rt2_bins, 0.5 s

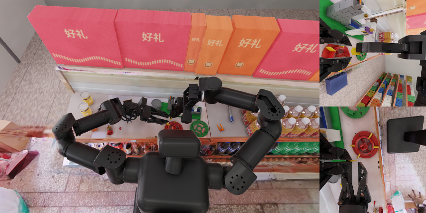R 368 5 131, 2 36 -93, 3 93 36, 3. L 358 35 100, -2 -93 -36, -100 2 -1, 29. Camera -167 46 1088, 53 3 -85, 8 -100 1

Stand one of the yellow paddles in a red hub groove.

0 127 119 140 128 128 128 255 129 128 129 127 129 128 175
